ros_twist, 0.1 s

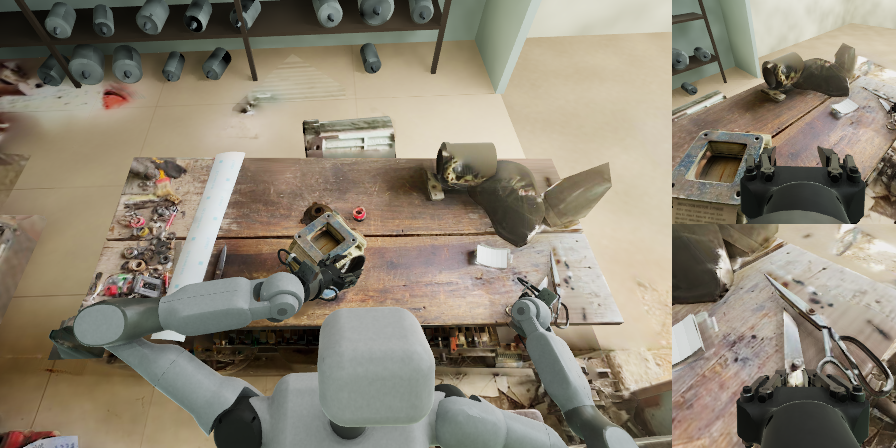R 387 -653 19, 44 -46 -77, -72 -69 0, 24. L 392 -32 332, 58 -58 -57, -71 -71 -1, 62. Camera -96 3 1285, 55 1 -84, -3 -100 -3

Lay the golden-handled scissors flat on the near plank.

right_twist: {linear: {x: 0.049, y: 0.100, z: 0.170}, angular: {x: 0.00, y: 0.00, z: 0.00}}
right_gripper: {position: 0.000}
left_twist: {linear: {x: 0.000, y: 0.000, z: 0.000}, angular: {x: 0.00, y: 0.00, z: 0.00}}
left_gripper: {position: 0.062}
